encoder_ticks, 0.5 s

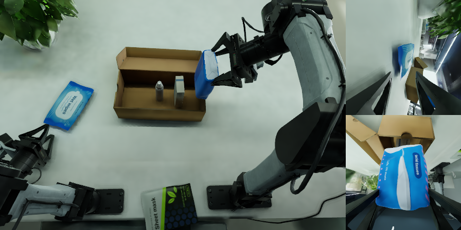R joints -5 101 98 -86 -47 85, 329 -132 228, 6 73 -68, -100 2 -6, 87. L joints 73 94 28 -19 68 -5, 208 378 41, 89 -24 -38, 36 -9 93, 50. Camera -1 14 699, 38 -6 -92, -3 -100 5
1996,3202,3160,1065,1510,3015,87,2883,3114,2362,1828,2822,1990,50

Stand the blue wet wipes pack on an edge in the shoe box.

2009,3218,3158,1075,1492,3060,82,2883,3114,2362,1827,2822,1990,50
